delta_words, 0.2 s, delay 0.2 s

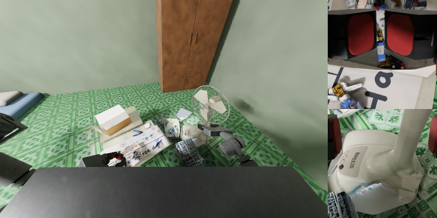R 421 799 559, 2 68 73, 100 -2 -2, 106. L -358 860 267, 43 76 49, 72 4 -69, 2. Base. Camera 952, -1 70 71, 100 1 0

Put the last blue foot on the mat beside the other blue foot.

R right 0 L left 26 down 1 near 4 ccw 2 close 2 B500500499
